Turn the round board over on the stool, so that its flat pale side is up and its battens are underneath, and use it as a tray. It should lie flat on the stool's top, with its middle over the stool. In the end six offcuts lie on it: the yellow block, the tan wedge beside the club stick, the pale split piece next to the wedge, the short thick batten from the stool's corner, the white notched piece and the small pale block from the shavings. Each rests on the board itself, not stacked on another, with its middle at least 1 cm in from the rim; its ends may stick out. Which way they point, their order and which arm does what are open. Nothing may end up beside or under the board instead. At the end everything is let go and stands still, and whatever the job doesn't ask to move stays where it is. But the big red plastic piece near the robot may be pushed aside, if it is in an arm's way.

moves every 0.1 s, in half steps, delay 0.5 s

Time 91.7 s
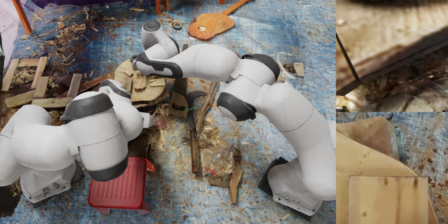C563 R485753435498600503595501531071e562659351 L463775378502591541600500495065e461643306

L497502493499500503495
L497502493499500503495
L497502493499500503505
L497502493
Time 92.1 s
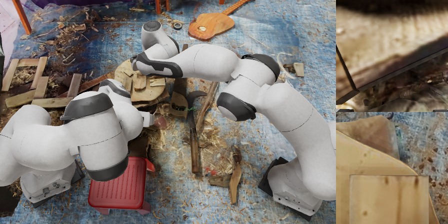C563 R485753435497600503595502531069e562659351 L463775379502591541600500495060e461643306

L498500495
L498500495
L498500495
L498500495
L498500495
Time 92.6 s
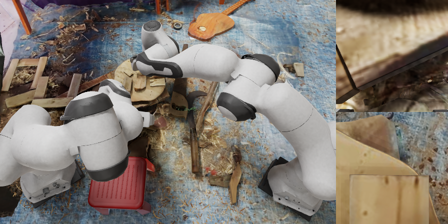C563 R485753435497600503595502531069e562659351 L463775379502591541600500495060e461643306

L498500495
L498500495
L498500495
L498500495
R498492501 L498498495
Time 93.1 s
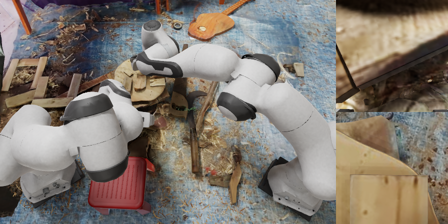C563 R485753435497600503595502531069e562658351 L463775379501591541600501495060e461643306

R498484501 L498494495
R505460498 L496478491
R513436494 L497460488
R538416481 L497432484
R563402470 L497404484498496495500
R583414459 L498396486497494493500
R593430452 L496400486495494493500
R596446451504500494500 L497412488493494494500
R575468462507498495500 L495436489491496495500
